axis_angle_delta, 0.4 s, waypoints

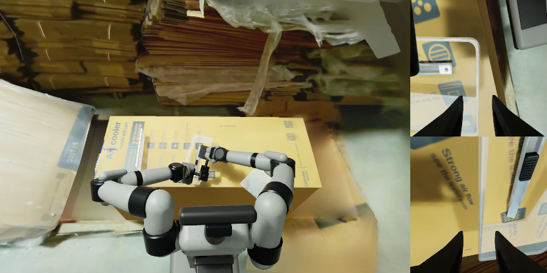R 489 -13 73, 44 -1 -90, 26 96 12, 31. L 346 90 78, 10 -14 -99, -96 24 -13, 29. Camera -155 47 1221, 55 -3 -83, -2 -100 2

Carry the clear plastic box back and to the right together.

right position: -0.1 0.3 -1.2; rotation: 0.61 0.03 0.79 0.8; gripper: 3.2
left position: 0.2 -0.3 -1.2; rotation: -0.30 -0.52 -0.80 0.8; gripper: 3.0
